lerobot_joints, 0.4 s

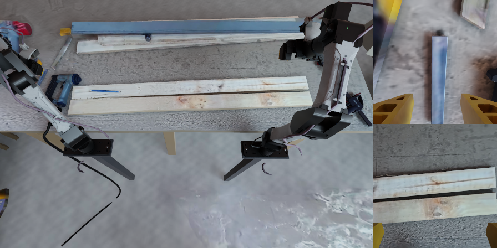R joints -13 78 98 -82 -6 -11, 282 -451 312, 48 -1 -88, -2 -100 0, 94. L joints 43 138 121 -68 8 50, 372 718 49, 16 -4 -99, -12 -99 2, 42. Camera -266 -26 924, 39 -2 -92, 1 -100 2
{"right_j1.pos": -13.5, "right_j2.pos": 77.9, "right_j3.pos": 98.2, "right_j4.pos": -82.5, "right_j5.pos": -5.5, "right_j6.pos": -11.0, "right_grip.pos": 100, "left_j1.pos": 43.0, "left_j2.pos": 137.6, "left_j3.pos": 120.7, "left_j4.pos": -68.0, "left_j5.pos": 8.1, "left_j6.pos": 49.8, "left_grip.pos": 45}

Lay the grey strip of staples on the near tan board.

{"right_j1.pos": -13.5, "right_j2.pos": 77.9, "right_j3.pos": 98.2, "right_j4.pos": -82.5, "right_j5.pos": -5.5, "right_j6.pos": -11.0, "right_grip.pos": 100, "left_j1.pos": 43.3, "left_j2.pos": 137.6, "left_j3.pos": 113.0, "left_j4.pos": -60.5, "left_j5.pos": 7.9, "left_j6.pos": 50.0, "left_grip.pos": 46}
